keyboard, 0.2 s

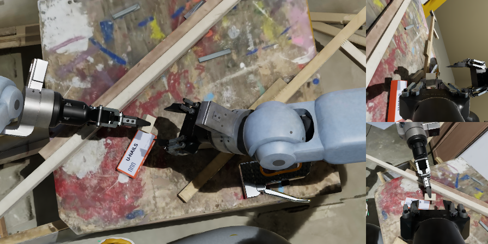R -41 1053 268, -61 75 25, 31 -6 95, 62. L -80 1094 283, 91 42 -4, 40 -88 -25, 24. Camera 1211, 0 97 25, 100 0 0

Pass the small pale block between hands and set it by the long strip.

R> d1 f1 w1 x1 L> d2 r1 s1 k1 q1 l1 x24
